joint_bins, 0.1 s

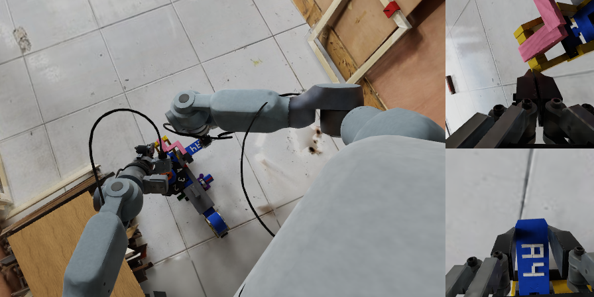R joints -41 61 -13 76 134 46 73, 417 -237 63, -1 -8 -100, -96 29 -2, 31. L joints 13 -67 63 -74 30 4 19, 509 -118 148, 37 -60 -71, -43 56 -71, 2. Camera 124 44 1181, 19 -26 -95, -80 -60 0

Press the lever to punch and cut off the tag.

128 128 128 128 128 128 128 0 128 128 128 128 128 128 128 7
